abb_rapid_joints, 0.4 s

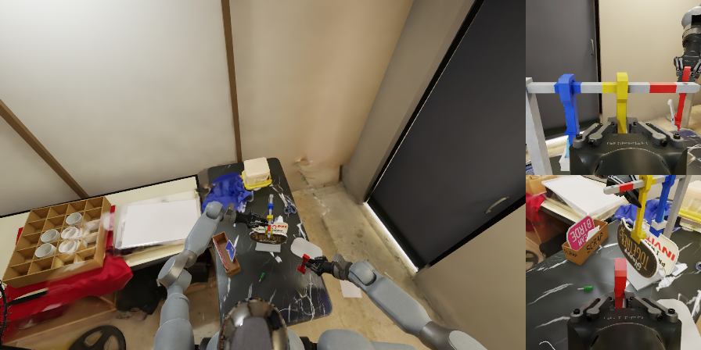R joints -21 -2 -42 119 59 -13 -26, 394 -226 259, 43 63 -64, 82 -57 0, 14. L joints 13 -68 18 -47 -33 0 76, 588 -60 290, -8 -96 -26, -100 8 0, 14. Camera -47 -12 1398, 66 -1 -75, -1 -100 1
T_ROB_R: MoveAbsJ [-20.7,-2.0,-41.8,119.0,59.2,-13.3,-26.0], vmax, fine, tool0;
T_ROB_R: g_MoveTo 13.9;
T_ROB_L: MoveAbsJ [13.2,-68.3,18.0,-47.4,-33.3,-0.3,76.5], vmax, fine, tool0;
T_ROB_L: g_MoveTo 14.0;

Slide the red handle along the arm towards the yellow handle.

T_ROB_R: g_MoveTo 0.0;
T_ROB_L: MoveAbsJ [10.3,-69.2,22.1,-43.1,-36.5,-2.5,76.7], vmax, fine, tool0;
T_ROB_L: g_MoveTo 0.0;
